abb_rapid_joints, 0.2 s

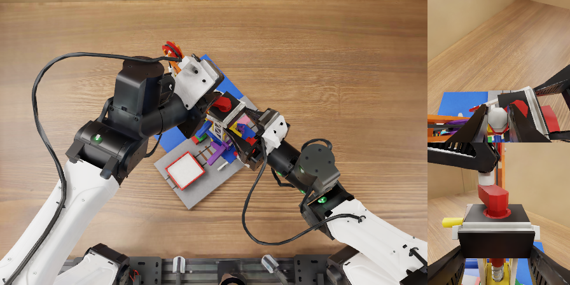R joints 31 71 18 50 -16 -1, 290 -21 221, 68 73 -6, 73 -68 0, 54. L joints -26 72 63 -25 21 16, 320 29 293, 54 -67 -51, -78 -62 -2, 15. Camera 29 21 890, 31 1 -95, -1 -100 -1
T_ROB_R: MoveAbsJ [30.8,71.2,17.6,49.9,-16.1,-1.1], vmax, fine, tool0;
T_ROB_R: g_MoveTo 54.2;
T_ROB_L: MoveAbsJ [-26.0,72.0,63.5,-25.2,21.2,15.8], vmax, fine, tool0;
T_ROB_L: g_MoveTo 15.5;

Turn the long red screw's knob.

T_ROB_R: MoveAbsJ [30.8,71.2,17.6,49.9,-15.9,-0.9], vmax, fine, tool0;
T_ROB_R: g_MoveTo 48.5;
T_ROB_L: MoveAbsJ [-29.8,70.1,61.3,-24.3,22.6,14.6], vmax, fine, tool0;
T_ROB_L: g_MoveTo 11.9;
